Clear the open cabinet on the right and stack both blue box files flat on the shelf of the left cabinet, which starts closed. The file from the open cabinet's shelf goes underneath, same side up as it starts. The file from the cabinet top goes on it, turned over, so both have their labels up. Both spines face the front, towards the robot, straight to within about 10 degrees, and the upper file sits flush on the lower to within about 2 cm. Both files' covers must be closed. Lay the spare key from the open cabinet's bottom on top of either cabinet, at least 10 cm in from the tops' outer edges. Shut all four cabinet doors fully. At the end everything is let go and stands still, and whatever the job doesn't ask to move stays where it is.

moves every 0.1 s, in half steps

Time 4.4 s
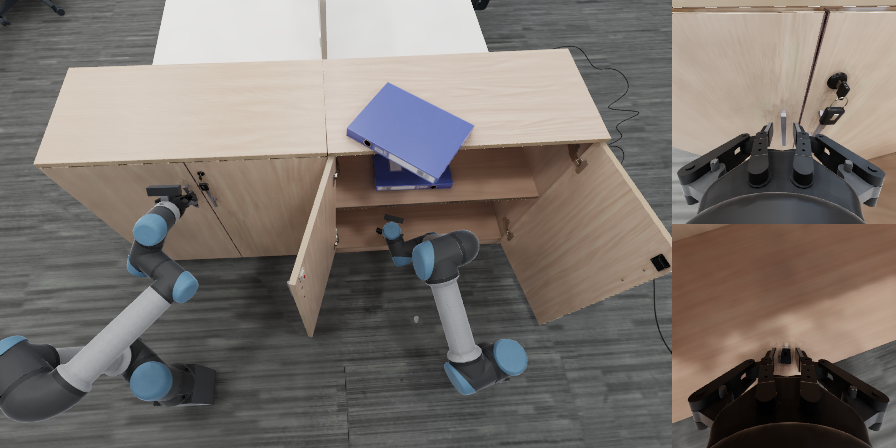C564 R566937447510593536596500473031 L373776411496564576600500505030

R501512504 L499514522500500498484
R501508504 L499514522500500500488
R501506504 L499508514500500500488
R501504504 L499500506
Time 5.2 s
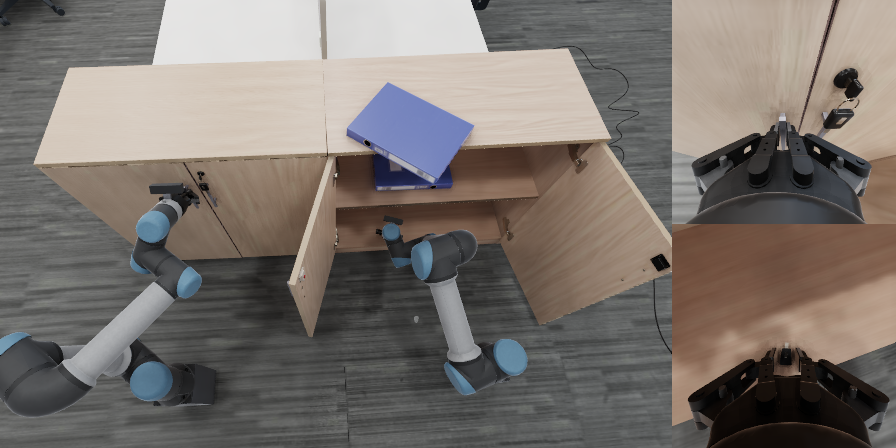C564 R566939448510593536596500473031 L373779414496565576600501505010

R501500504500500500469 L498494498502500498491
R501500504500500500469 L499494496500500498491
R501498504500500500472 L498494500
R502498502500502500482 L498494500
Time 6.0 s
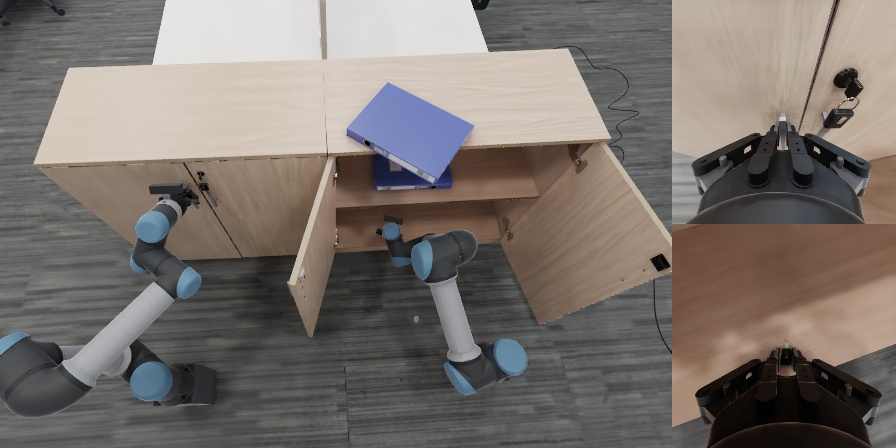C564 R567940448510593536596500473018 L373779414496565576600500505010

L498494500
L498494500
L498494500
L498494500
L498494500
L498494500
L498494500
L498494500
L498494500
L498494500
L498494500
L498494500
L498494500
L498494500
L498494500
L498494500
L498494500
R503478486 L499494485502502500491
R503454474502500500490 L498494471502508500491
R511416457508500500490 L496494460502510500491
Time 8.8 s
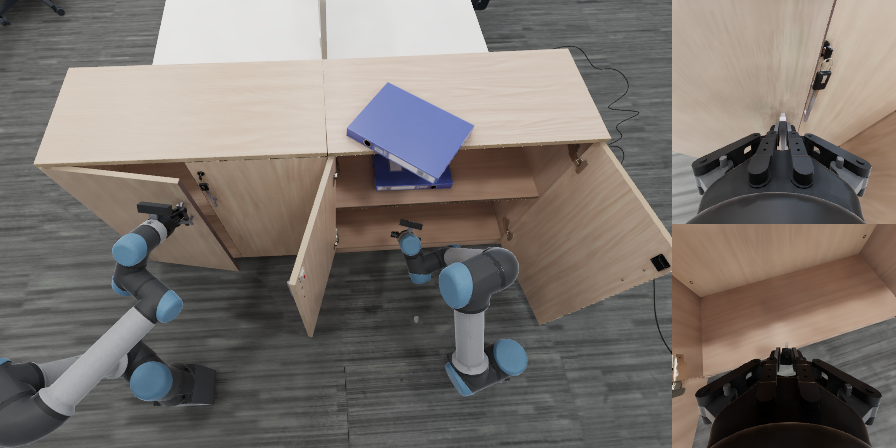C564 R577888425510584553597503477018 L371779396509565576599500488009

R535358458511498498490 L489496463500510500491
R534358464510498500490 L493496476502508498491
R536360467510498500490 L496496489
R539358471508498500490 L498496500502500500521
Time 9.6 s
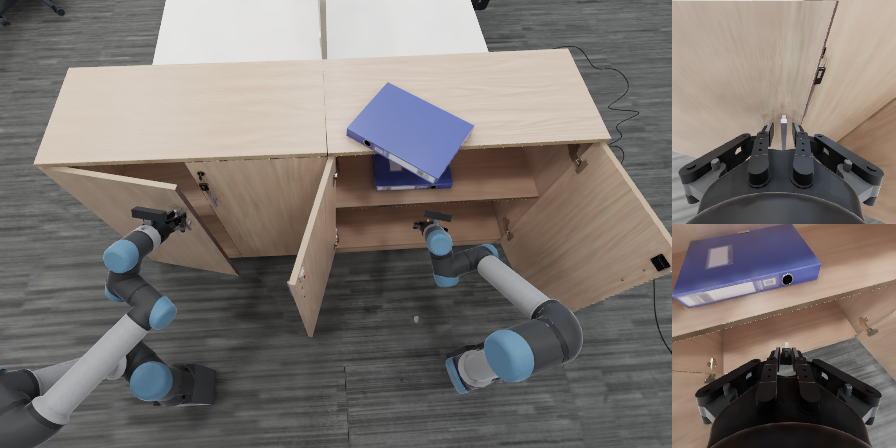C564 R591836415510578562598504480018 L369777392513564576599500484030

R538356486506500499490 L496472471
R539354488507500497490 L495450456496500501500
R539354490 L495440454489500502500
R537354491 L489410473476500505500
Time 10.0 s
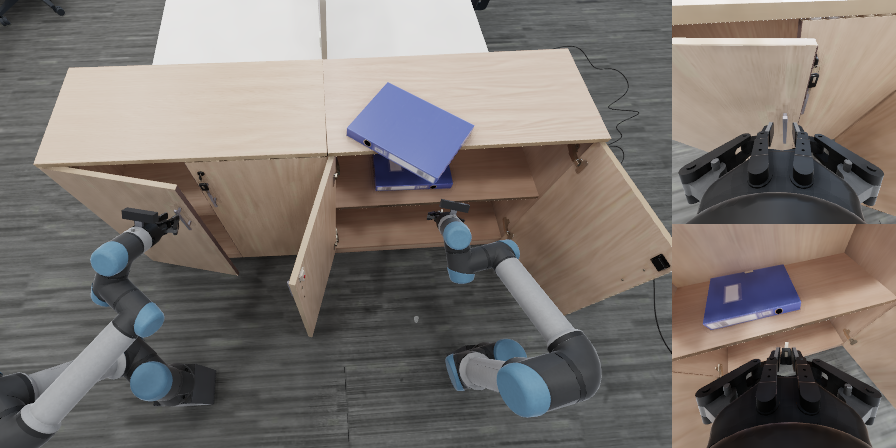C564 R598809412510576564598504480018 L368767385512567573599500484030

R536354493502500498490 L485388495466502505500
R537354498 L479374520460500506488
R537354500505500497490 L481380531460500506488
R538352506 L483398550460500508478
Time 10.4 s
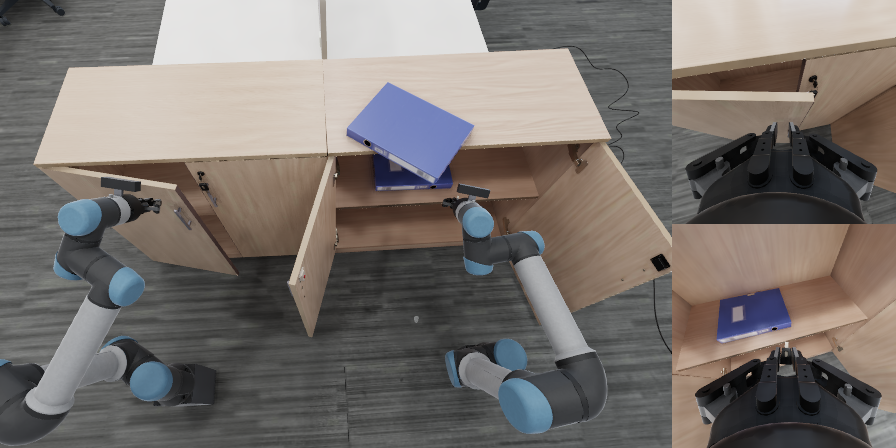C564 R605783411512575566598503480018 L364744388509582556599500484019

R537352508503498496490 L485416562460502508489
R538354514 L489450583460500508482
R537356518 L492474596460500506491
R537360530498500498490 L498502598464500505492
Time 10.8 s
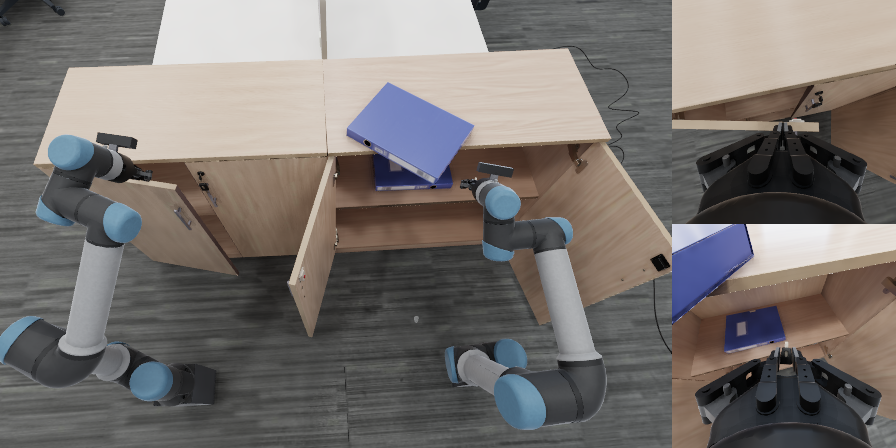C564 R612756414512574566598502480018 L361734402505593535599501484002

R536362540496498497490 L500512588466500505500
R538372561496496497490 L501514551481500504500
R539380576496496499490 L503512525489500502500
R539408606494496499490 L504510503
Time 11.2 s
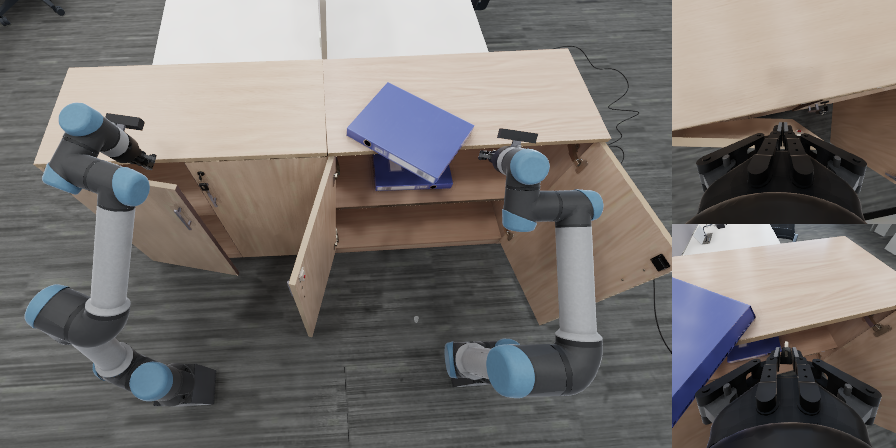C564 R619733424512575565598500482018 L360734410503597525599501485002

R535428624492496500490 L504506503
R533462644490494500490 L504508503
R530480647489494502490 L504508503
R525504651489492502490 L504508503
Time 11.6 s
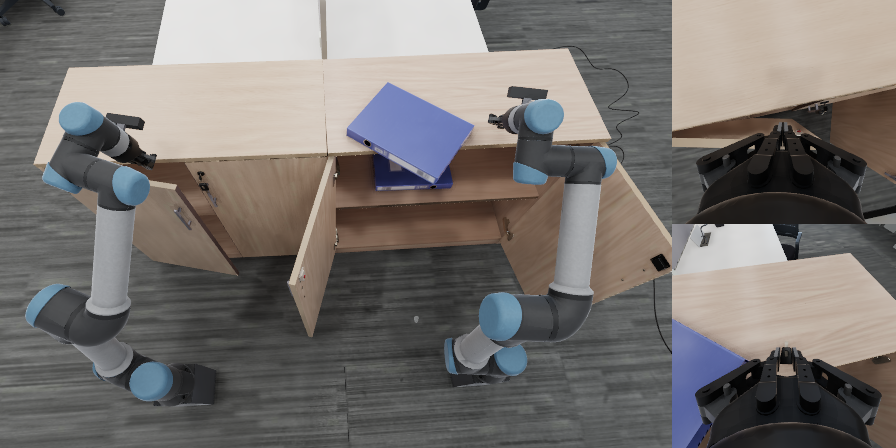C564 R625724448510578561599499485018 L360735410503597525599501484002

R522514650491492502490 L504506503
R517528630491494502490 L502504502
R513532611491494502490
R508534569493496503490
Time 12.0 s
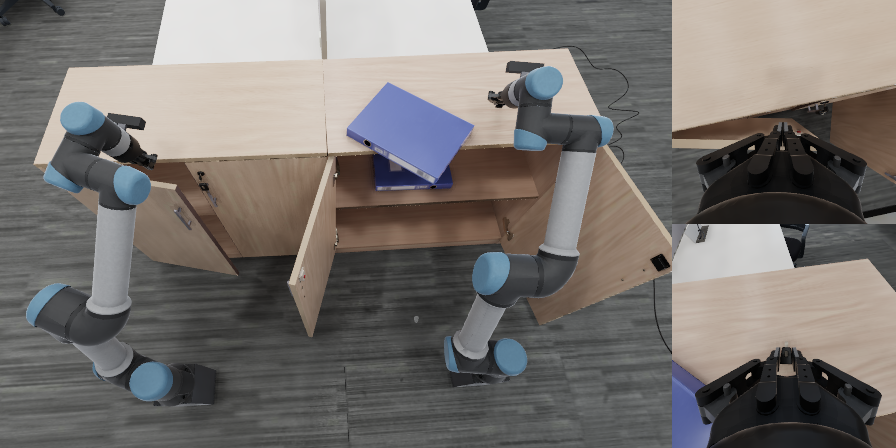C564 R628727470506581558599500489018 L361735411503597524599500484002

R503534546
R499536522
R498534518
R498526512
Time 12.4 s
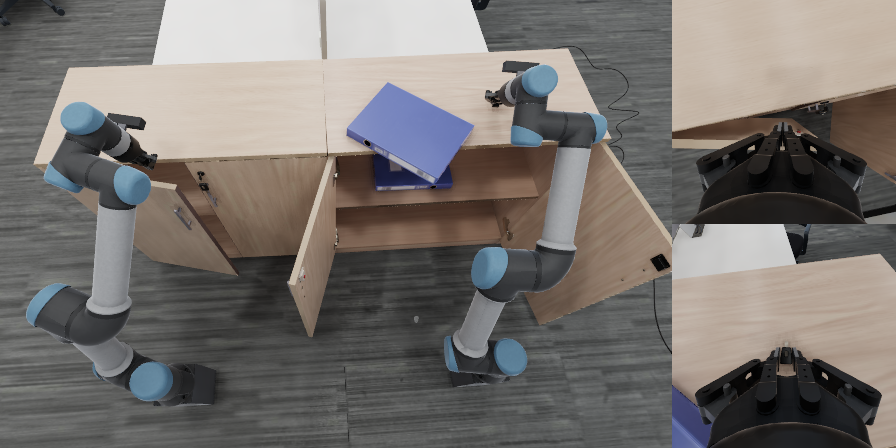C564 R629733474506582557600500490018 L361735411503597524599500484002

R497512505
R497502504
R497502504
R497502504
R497504504
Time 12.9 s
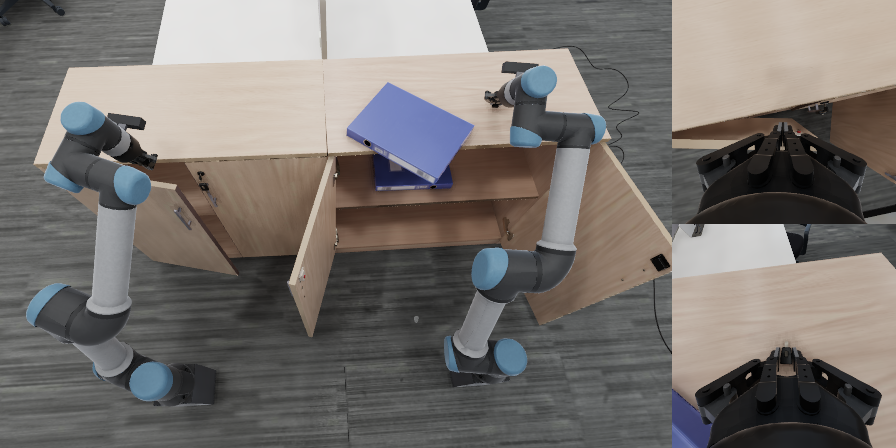C564 R628733474506582557600500490018 L361735411503597524599500484002

R497504504
R497504504
hold
hold
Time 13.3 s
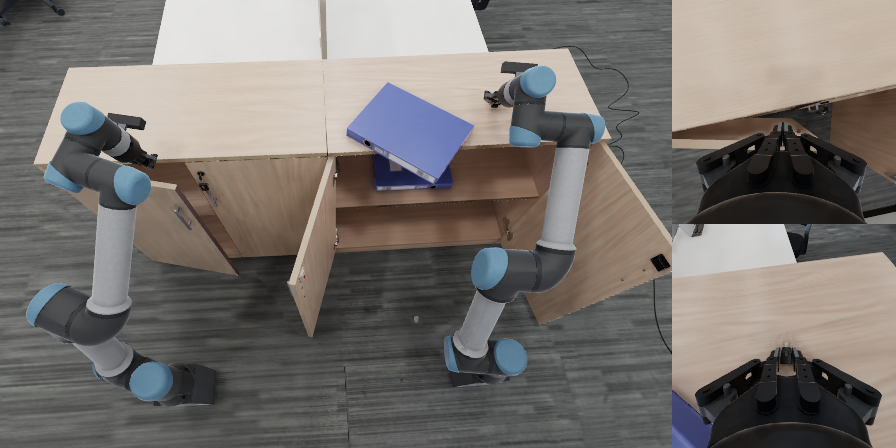C564 R628734475506582557600500490018 L361735411503597524599500484002

hold
hold
R500502500500500500522 L502526498
R500502500500500500522 L502554498
R500494498500500500522 L501566494500502500499
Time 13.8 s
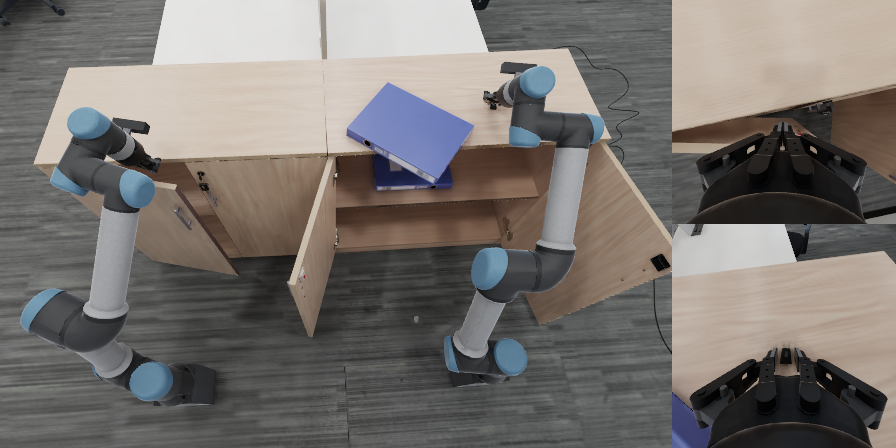C564 R628734475505582557600500490034 L361742411503597524599501484002

R499482494500500500513 L500554490500504498499
R498462481 L498528473500508498499
R498450473 L496510460500508498499
R494452441502500500500 L489494436502514500499
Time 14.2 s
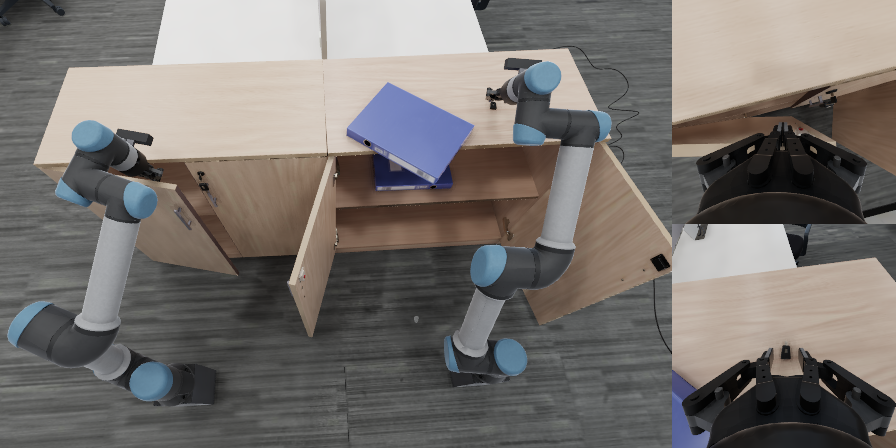C564 R628727471505582557600500490040 L361748406505597523598500480002

R490468420504498503500 L487496424502516500499
R484482382505496505500 L477494397502524500499
R481486367505496505500 L471496384500526500499
R478498352507496506506 L459494373500530500499
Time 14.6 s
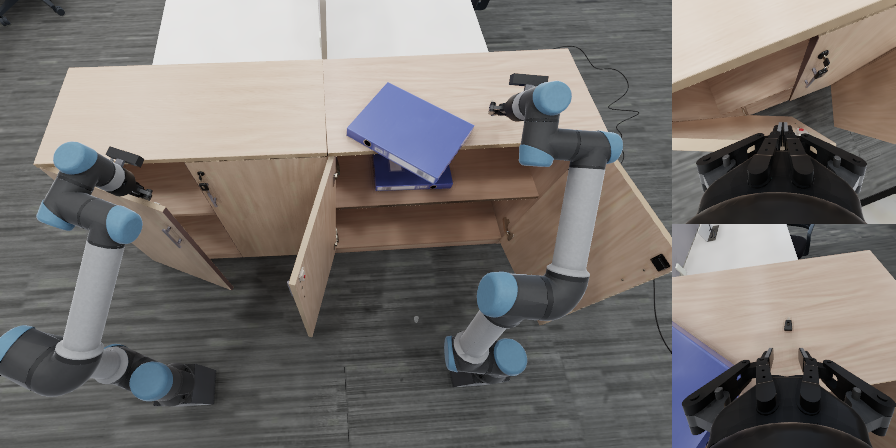C564 R625725451502581559600503492041 L357747389508597522594500466002

R478508352507496504506 L451496373500530498499
R476534360511494504507 L440496377502530498499
R477552368511494504500 L433498380502530498499
R474590402513494505500 L424498386502530500499
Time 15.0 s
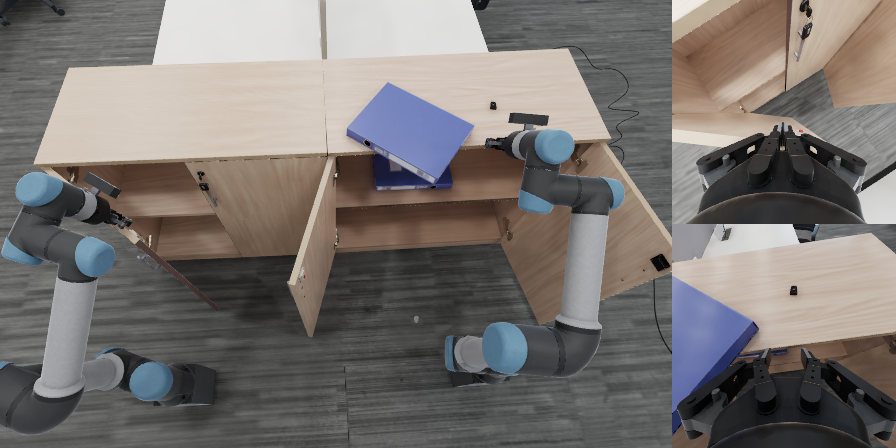C564 R620733427498577563600507496048 L347747367513597521586500449002

R472608429515494505500 L417498388500530500499
R472630469515496505505 L409498397500530500499
R471634490515496505505 L406498402500530500499
R470638518514496503506 L398500411500530500499
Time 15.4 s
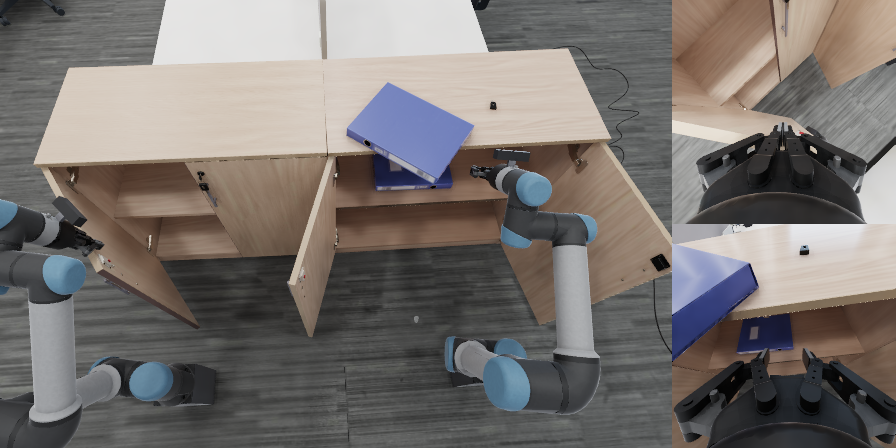C564 R615756422493571570600510499053 L331747349516597517575499433002

R469636528514494503500 L395500415500530500499
R467632542510494502500 L387500423502530500499
R465632548508496502500 L386498431502530500499
R456624562506496499500 L383500443502528500499
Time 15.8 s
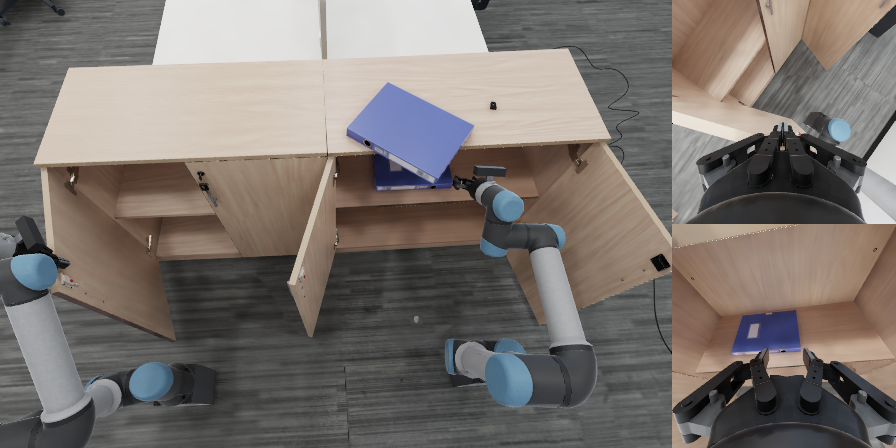C564 R609780430490566574599511503054 L311747336519597515561500420002

R453620570 L386500451500528500499
R443606584499498496500 L405500466500524500499
R440602590495498495500 L423498476500518500499
R434588599493498494500 L440498483500514500499
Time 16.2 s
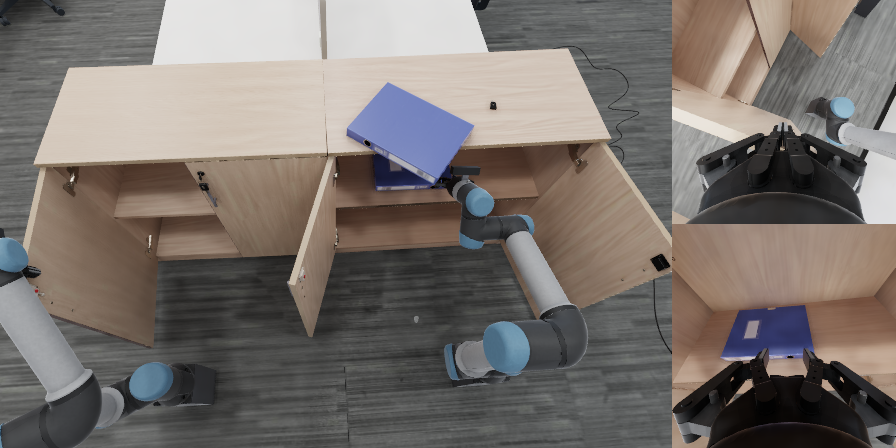C564 R599799445491567574600508505054 L294747330521597512549500413002

R436582601493498494500 L444500486500512500499
R433574606489500494500 L445500488500512500499
R432570608486498491500 L445500488500512500499
R434562609481498492500 L465492493500508500499
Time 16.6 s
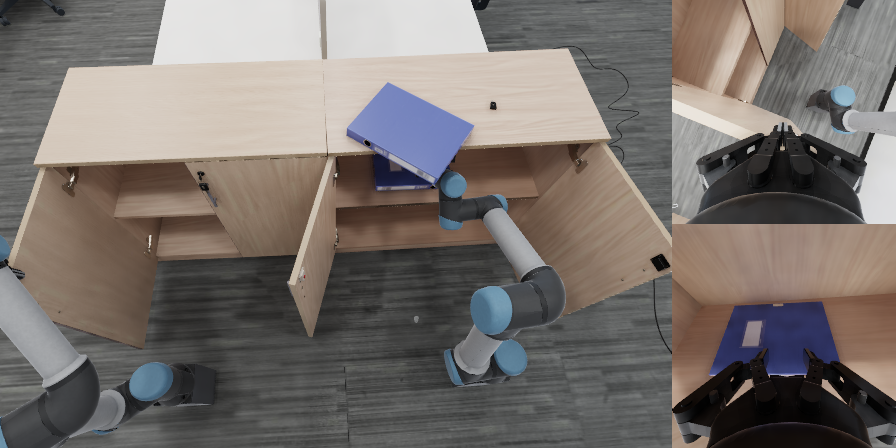C564 R587813464493573568600504505054 L284747328522597510542500409002

R440556608479498492500 L486484497
R452540590479500492500 L515460499
R464528574479500492500 L527440500
R482514537487500495500 L536428502
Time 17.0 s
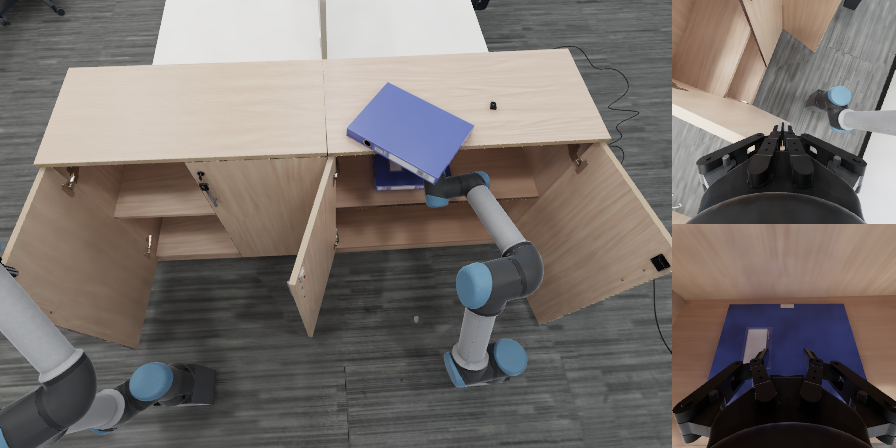C564 R578820479497581559600500505054 L287739328523597510541499409002

R492508517494500499500 L536428504
L524456503
L510480500
hold
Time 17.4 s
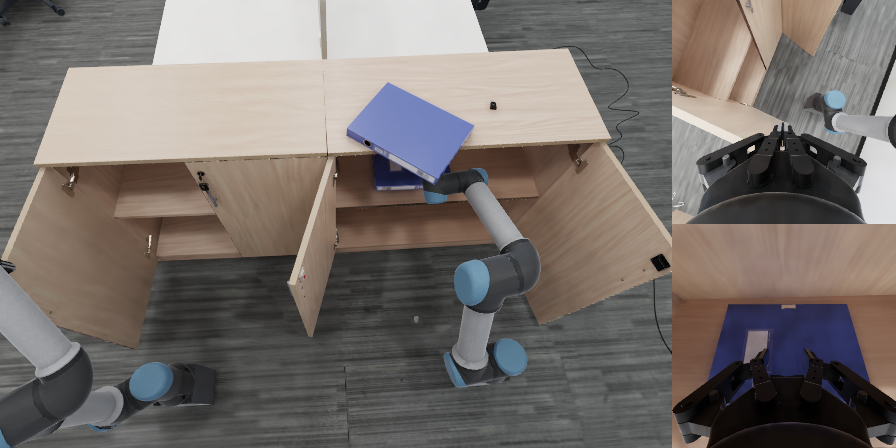C564 R578820480497582557600500505054 L290732329523597510541499409002

hold
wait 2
R504518511 L529508508501504496499
R507538524 L557518518504504493499
R507544524 L600530531505506487514
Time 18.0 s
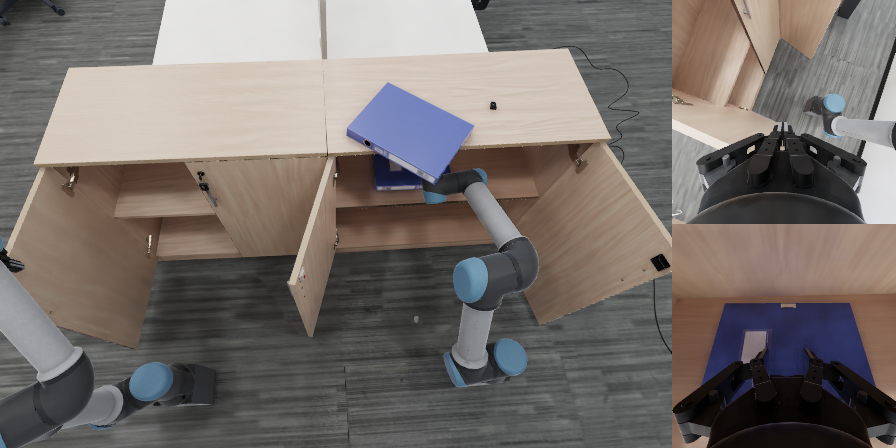C564 R578824482497582557600500505054 L297734331526596510540499408002

R505534515 L621536536506506483500
R503522505 L638542542505508478506
R504520503 L640544542505508478495
R504516503 L642544542507508479495
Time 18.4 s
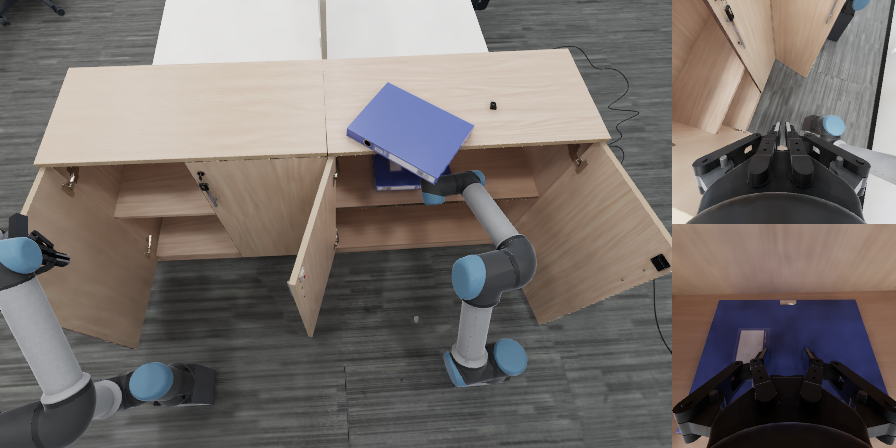C564 R578828483497582558600500505054 L320742339538592511535497406008

R504514503 L643544540507510479500
R504512503 L643542540507510477505
R504512501 L643544540505508478500
R505512495 L643544540505508478506
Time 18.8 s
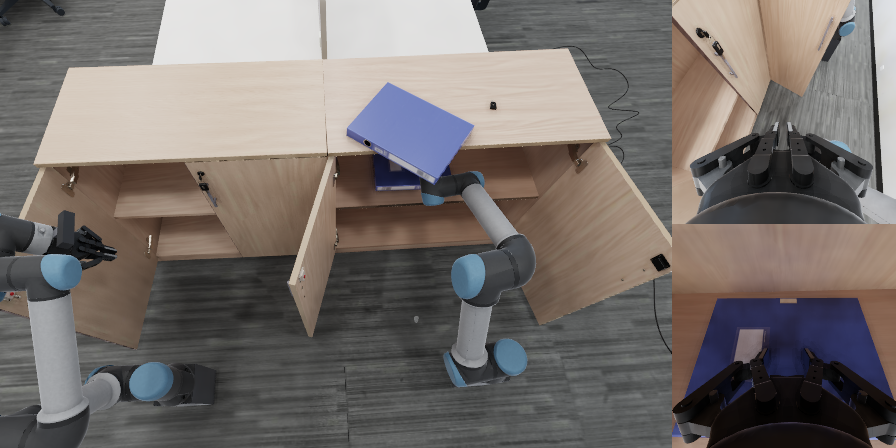C564 R578830483497582558600500505054 L346750346551585512529496405012

R505510487 L643544540505508478500
R507506465 L641542540505510477506
R508502444 L643542540505508477500
R509502430 L641544540505508477505
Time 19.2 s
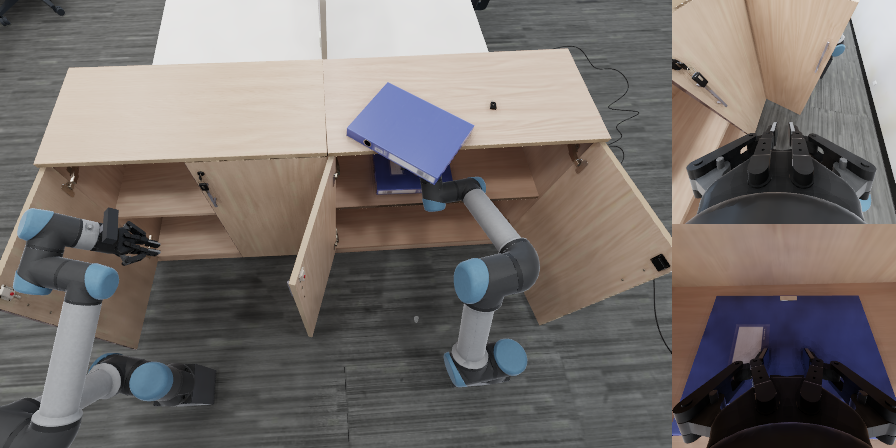C564 R579831477497582558600500505054 L372758354563577511524495403018

R507502428 L643544540505508478500
R507502428 L641544538505510478506
R506502426 L643544538505510478500
R505502427 L641546538505508477500
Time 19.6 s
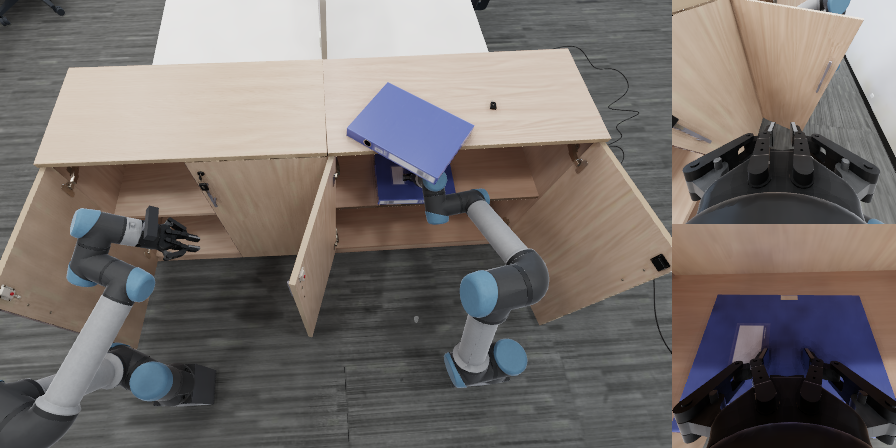C564 R580831464497582558600500505054 L397765361574567510517495402024

R506502426 L643546538505508477500
R504502433 L643548538505508477500
R505502440 L643548538505508478500
R502488464 L643550538505508478500
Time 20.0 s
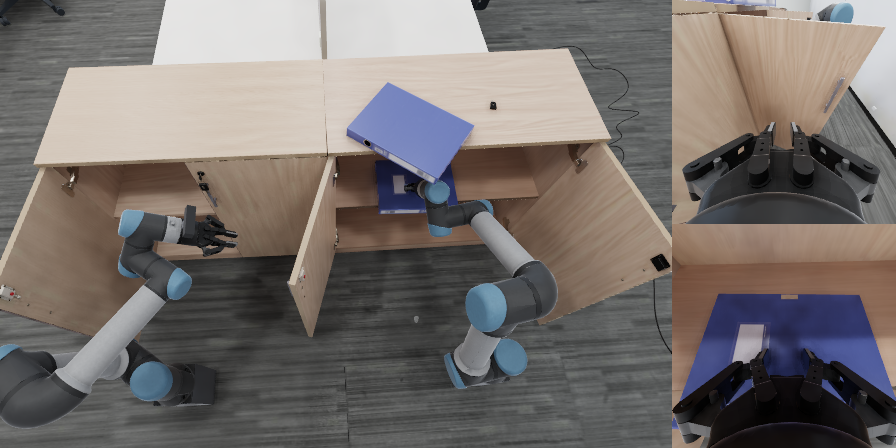C564 R581830453497582558600500505054 L423773369583555508512497401024

R502474480 L643550538505508478500
R502466488503496496500 L641550538505508477500
R505464485508490491500 L641550538503508476500
R508466473518478483500 L636548535503508476500
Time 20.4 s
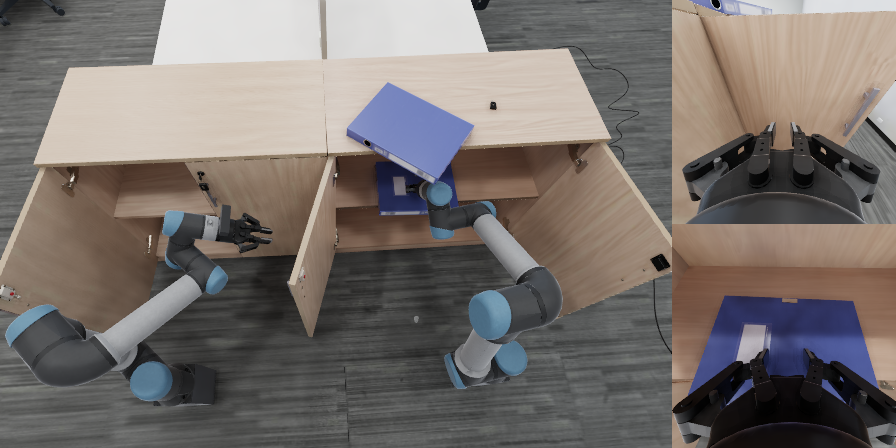C564 R582825450497580560600497509054 L449782376591542505507498400024

R509468465525472479500 L632544534503506478500
R513470448531462472500 L605536526504504482500
R515468438534458466500 L585530522503504486500
R517472428535454460509 L545516511502502492500
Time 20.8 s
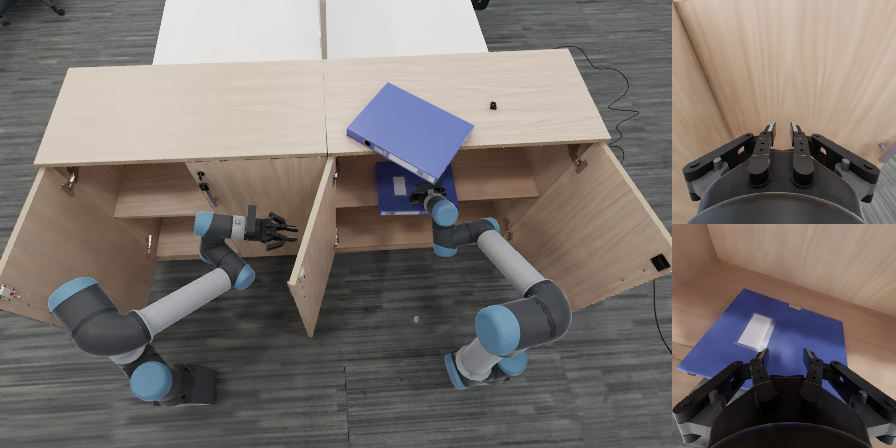C564 R584820441495568573592476529055 L467788380595532503504500400024

R518476426537456459509 L522506505
R515484430536458456514
R514490433538460455506
R510504445539462453511
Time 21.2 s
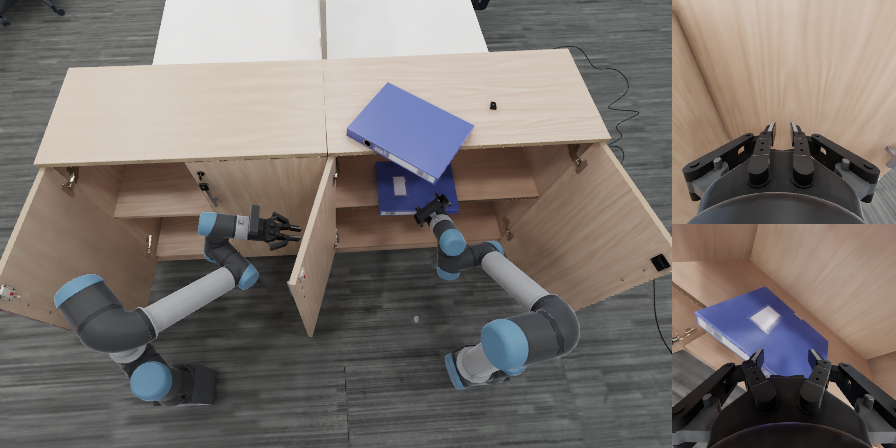C564 R586818428490552585572445542070 L468789381595531503504500400024

R508514453541462453506
R505528468541466453511
R505536477542466456506
R503546484544468456509
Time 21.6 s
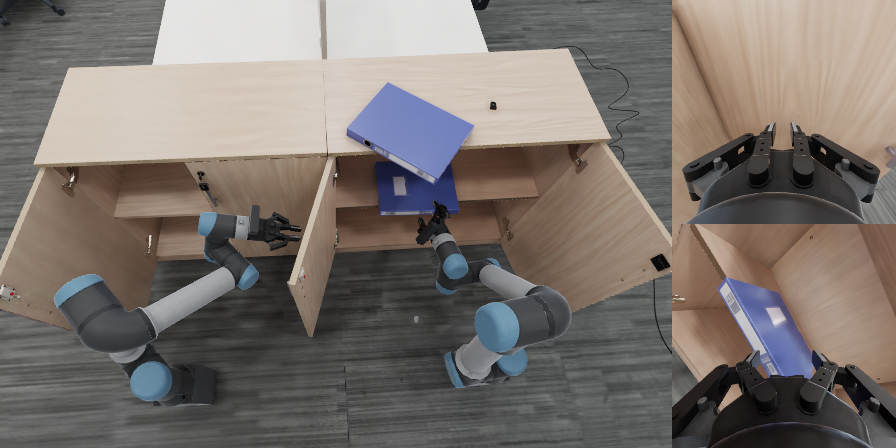C564 R587823422482532593543417536081 L468789381595531503504500400024

R505548487544468458500
R504550491545470460500
R506550493545468462500
R507546497540472466500
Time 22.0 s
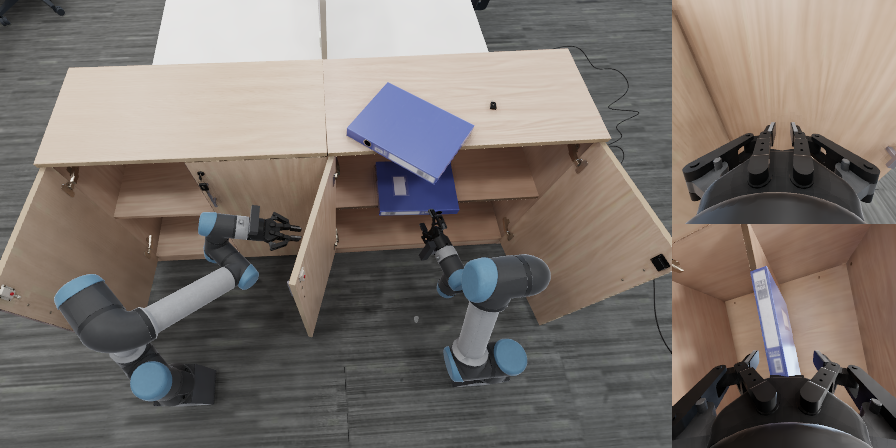C564 R587831420469511594515403516085 L468789381595531503504500400024

R506540499535476471500
R506528499525482479500
R504522501522486484500
R504510501510492490500
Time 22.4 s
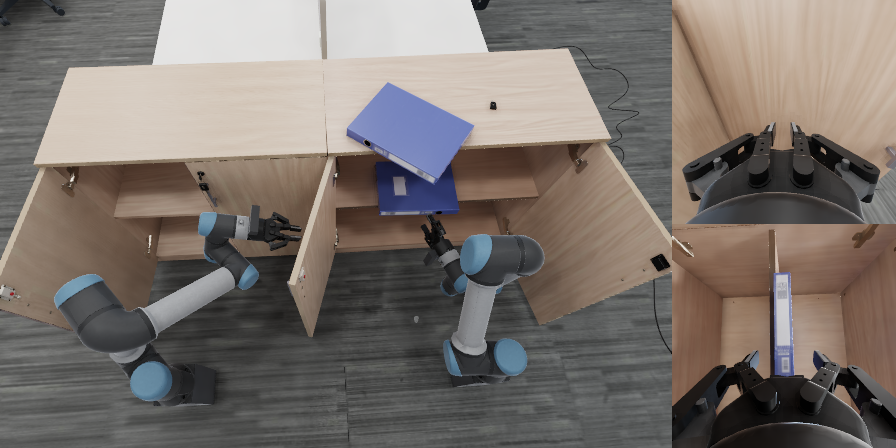C564 R587837420458501591501400501085 L468788381595531503504500400024

R504506503505498495500
R504500503
hold
hold
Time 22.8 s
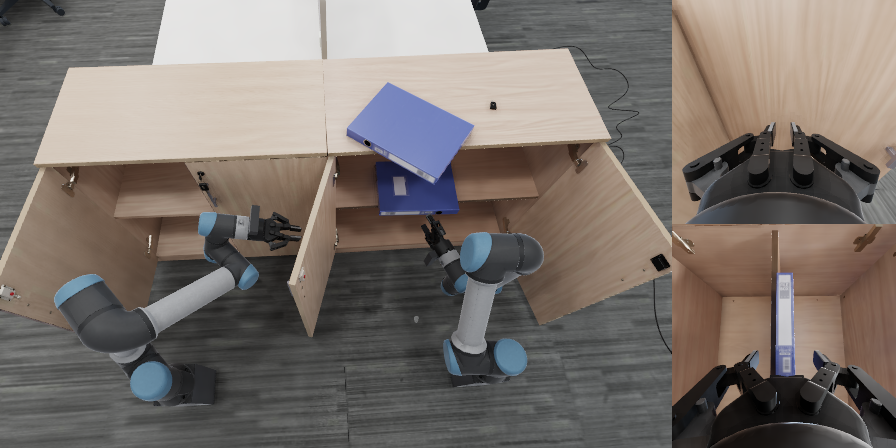C564 R587837420458500591500400500085 L468788381595531503504500400024

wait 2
R492500519500500500493
R484500537500500500493
R477500552500500500486
R474500554500502500492
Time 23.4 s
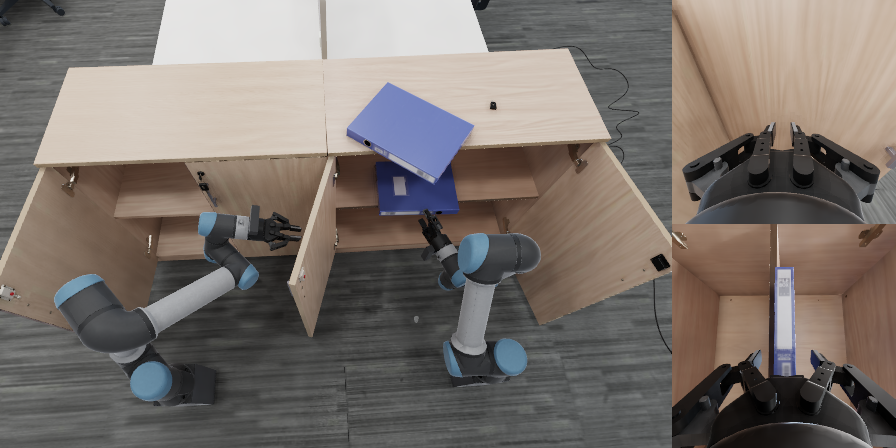C564 R585837426458500591500400500073 L468788381595531503504500400024

R474502554500502500486
R473502551500502500493
R480502539500500500460
R484500527500500500460
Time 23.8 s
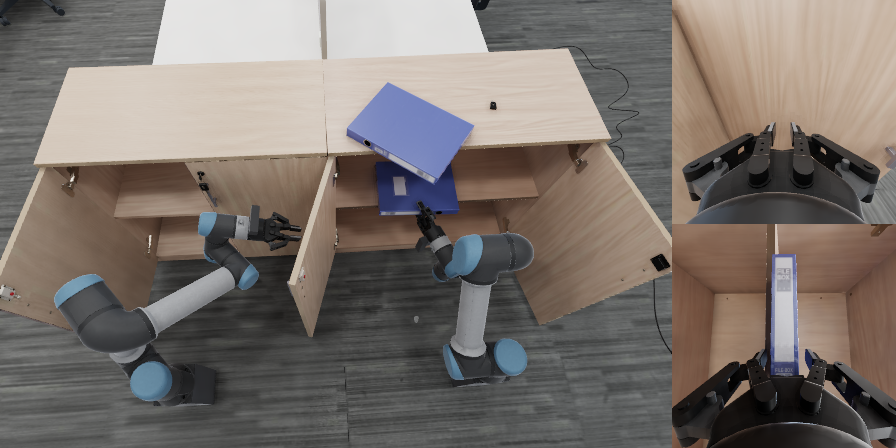C564 R581837435459500591500400500053 L468788381595531503504500400024

R494502511500500500460
R497502505500500500460
R498502500500500500467
R498502500500500500466
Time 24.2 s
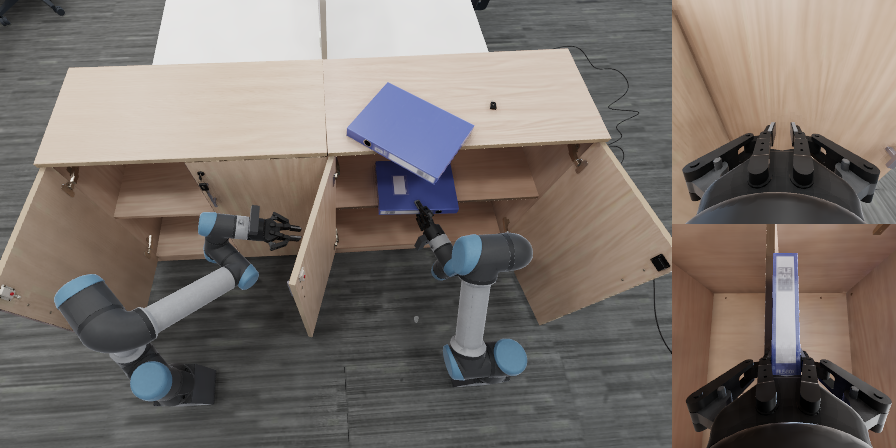C564 R580837436459500591500400500034 L468788381595531503504500400024

R498502500500500500466
R500502500500500500466
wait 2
R499482494
R501464486
R496446471500502500490
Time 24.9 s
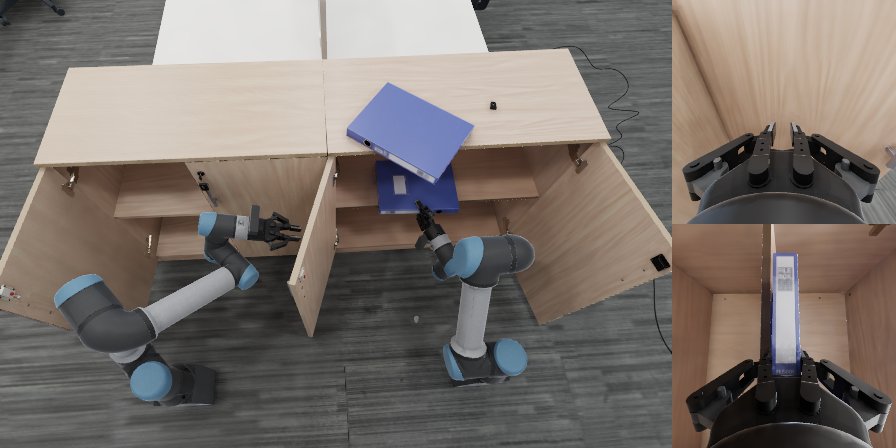C564 R580833434459500591500400500034 L468788381595531503504500400024

R492440460498504500490
R483428433498506500490
R478418412498508500490
R470414389500510500490
